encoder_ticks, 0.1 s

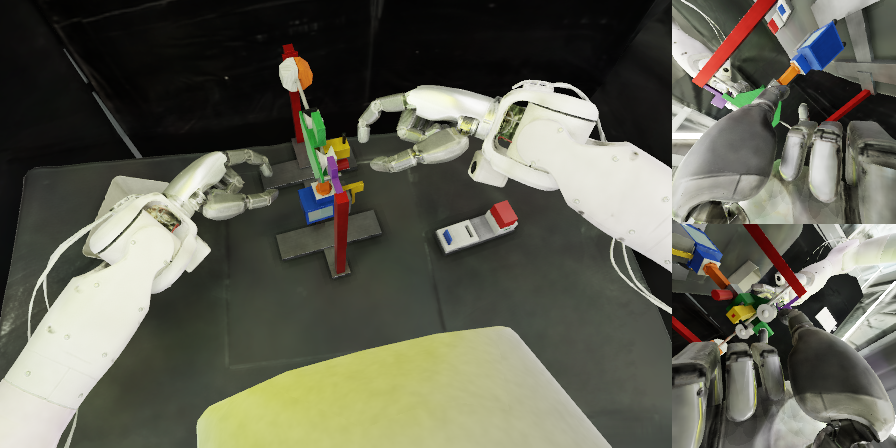R joints 74 -54 17 90 -65 14 10, 498 -74 299, -15 82 -55, -98 -18 -1, 32, tips -51 -75 199, -47 -114 198, -27 -77 97, -7 -79 92, 11 -86 82. L joints 47 -44 38 86 -76 6 -6, 534 78 193, 6 -83 -56, 99 13 -9, 28, tips -49 74 196, -48 111 194, -27 78 98, -6 80 93, 13 86 84. Camera 171 32 800, 41 -7 -91, -17 -99 0
2885,1435,2245,3069,1304,2207,2158,32,-51,-75,199,-47,-114,198,-27,-77,97,-7,-79,92,11,-86,82,2582,1552,2482,3032,1178,2122,1979,28,-49,74,196,-48,111,194,-27,78,98,-6,80,93,13,86,84

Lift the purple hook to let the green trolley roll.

2889,1436,2250,3072,1317,2218,2160,34,-51,-75,199,-46,-114,198,-27,-77,97,-7,-79,92,11,-86,81,2581,1544,2485,3032,1182,2127,1986,30,-49,74,195,-48,111,194,-27,78,98,-5,79,94,13,86,84
